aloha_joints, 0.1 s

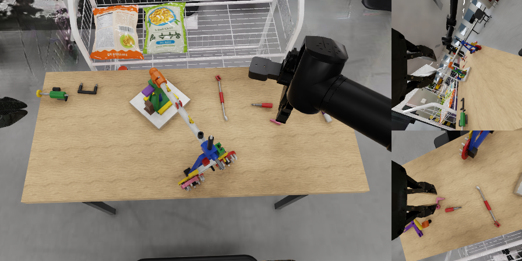R joints -73 -37 91 -78 -14 60 61, 531 -256 57, 0 0 -100, 94 -34 0, 27. L joints -62 74 -86 -60 -93 -7 80, 477 401 239, 35 -91 -24, 76 42 -49, 31. Camera 157 10 846, 38 -2 -92, -3 -100 0
[-1.076, 1.296, -1.507, -1.045, -1.621, -0.125, 1.398, 0.33, -1.266, -0.641, 1.582, -1.366, -0.237, 1.049, 1.067, 0.29]

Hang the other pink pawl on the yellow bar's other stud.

[-1.074, 1.298, -1.505, -1.049, -1.619, -0.125, 1.399, 0.33, -1.250, -0.633, 1.579, -1.349, -0.238, 1.038, 1.051, 0.28]
